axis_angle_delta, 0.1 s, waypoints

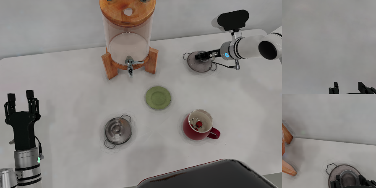R 532 -283 85, 52 13 -84, 11 -99 -9, 48. L 425 301 230, 93 -8 36, -18 -94 27, 51. Camera 111 50 772, 42 -10 -90, -22 -97 0

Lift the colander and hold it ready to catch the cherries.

right position: -3.2 2.5 3.2; rotation: 0.95 0.07 -0.30 13.5; gripper: 0.5
left position: -2.2 -4.6 0.1; rotation: -0.52 0.38 -0.77 12.8; gripper: 3.0
